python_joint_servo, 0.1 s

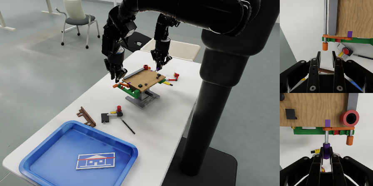R joints 83 -4 -28 75 -89 43 2, 328 -81 136, 6 1 -100, 98 -21 6, 16. L joints -96 6 49 -61 -63 12 33, 440 180 161, 15 -5 -99, -96 21 -16, 29. Camera -76 807 677, 41 -69 -60, -86 -52 1
right.servo_j([1.455, -0.077, -0.491, 1.308, -1.555, 0.742, 0.038])
right.gripper.move(0.016)
left.servo_j([-1.678, 0.100, 0.850, -1.067, -1.091, 0.205, 0.578])
left.gripper.move(0.029)

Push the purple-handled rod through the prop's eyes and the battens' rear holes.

right.servo_j([1.457, -0.061, -0.488, 1.287, -1.550, 0.751, 0.040])
right.gripper.move(0.000)
left.servo_j([-1.677, 0.103, 0.845, -1.068, -1.088, 0.206, 0.579])
left.gripper.move(0.030)
